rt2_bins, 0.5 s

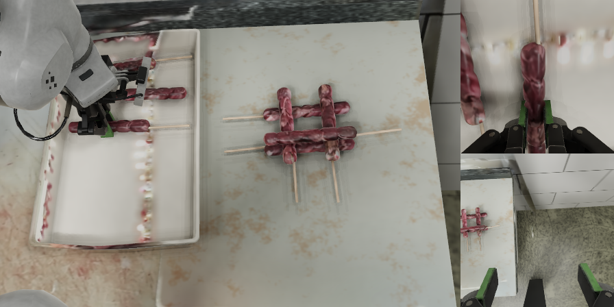R 350 -315 551, 48 1 -88, 0 -100 -1, 91. L 521 361 17, -1 0 -100, -100 -1 1, 21. Camera -8 5 856, 48 14 -86, 6 -99 -12

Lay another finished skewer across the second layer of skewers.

0 128 128 128 128 128 128 0 130 108 189 128 128 128 255
